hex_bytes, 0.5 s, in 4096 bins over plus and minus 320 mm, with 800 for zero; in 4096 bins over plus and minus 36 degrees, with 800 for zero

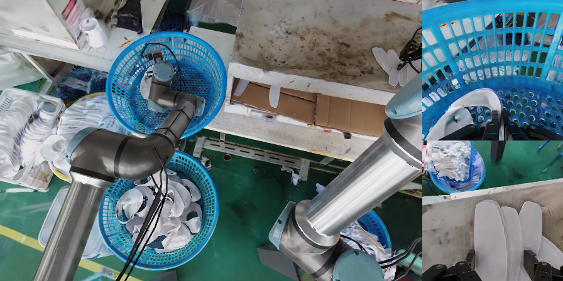R 646 761 528, -6 100 -4, -92 -4 39, 65. L -257 1092 759, -23 81 54, 95 7 29, 7. Camera 779, -1 94 35, 100 1 0

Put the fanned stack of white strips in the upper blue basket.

8017FF7F68037F580576A8F07E56B080A7EE808FFF
